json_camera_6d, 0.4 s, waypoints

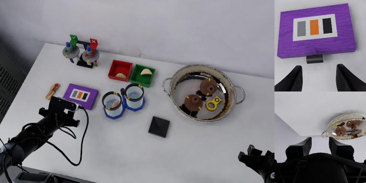R 353 175 572, 25 -21 95, -94 -30 18, 42. L -267 72 771, 12 -26 96, 95 32 -3, 35. Camera 796, 0 -48 -88
{"right": {"position": [0.353, 0.175, 0.572], "rotation": [-0.245, 0.931, 0.269, -0.938, -0.299, 0.178], "gripper": 0.042}, "left": {"position": [-0.267, 0.072, 0.771], "rotation": [0.304, -0.911, -0.280, 0.945, 0.325, -0.032], "gripper": 0.035}}

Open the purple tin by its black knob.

{"right": {"position": [0.353, 0.175, 0.572], "rotation": [-0.245, 0.932, 0.268, -0.938, -0.298, 0.179], "gripper": 0.043}, "left": {"position": [-0.278, 0.077, 0.799], "rotation": [0.213, -0.956, -0.200, 0.963, 0.241, -0.123], "gripper": 0.035}}
